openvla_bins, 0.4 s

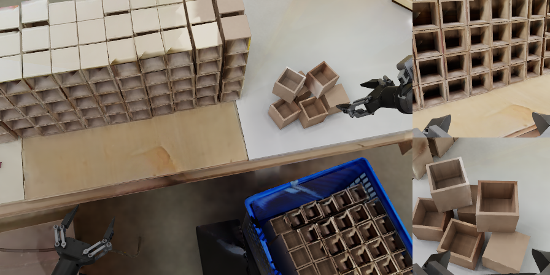R 357 -104 1098, -38 -11 92, 76 -61 24, 90. L -255 172 1021, 30 -76 58, 95 28 -12, 90. Camera 1136, 0 -37 -93

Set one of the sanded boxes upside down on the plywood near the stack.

107 101 149 119 139 132 255 130 108 127 130 142 163 255
